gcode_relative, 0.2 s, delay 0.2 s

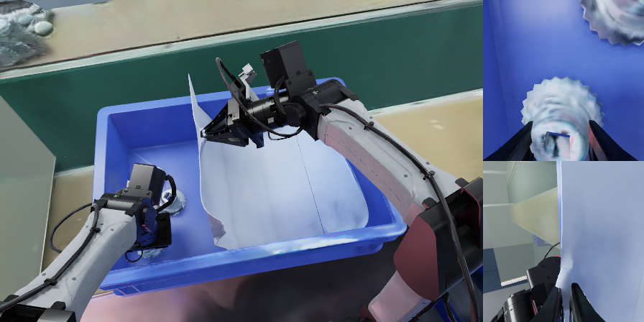R 382 -4 262, 19 87 -45, -5 -44 -89, 9. L 291 165 46, 19 9 -98, -8 -99 -11, 39. Camera 4 26 788, 50 -12 -86, -24 -97 0

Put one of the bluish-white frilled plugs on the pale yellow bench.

T1 G91 G1 X0.0 Y0.0 Z0.0 A0.0 B0.0 C0.0 S0.0
T2 G91 G1 X-4.5 Y3.4 Z47.0 A-0.1 B0.0 C0.3 S34.4
